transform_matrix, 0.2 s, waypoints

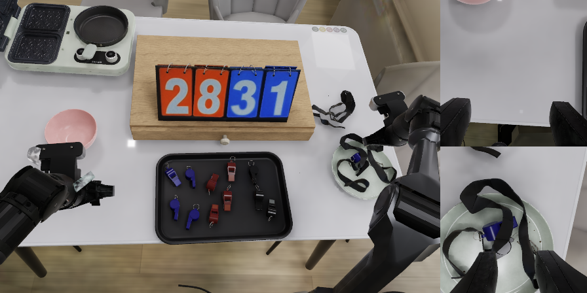R 395 -524 126, 25 -13 -96, 17 -97 18, 28. L 253 195 197, 39 0 -92, -2 -100 -1, 59. Camera -9 -8 869, 47 -11 -88, -6 -99 10
right matrix: 0.952 0.173 0.253 0.395 0.211 -0.969 -0.132 -0.524 0.223 0.179 -0.958 0.126; gripper: 0.028
left matrix: 0.920 -0.018 0.391 0.253 -0.019 -1.000 0.001 0.195 0.391 -0.008 -0.920 0.197; gripper: 0.059

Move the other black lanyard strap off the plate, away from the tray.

right matrix: 0.819 0.527 0.227 0.419 0.562 -0.816 -0.135 -0.525 0.114 0.238 -0.965 0.125
left matrix: 0.920 -0.018 0.391 0.252 -0.020 -1.000 0.001 0.195 0.391 -0.009 -0.920 0.198; gripper: 0.060
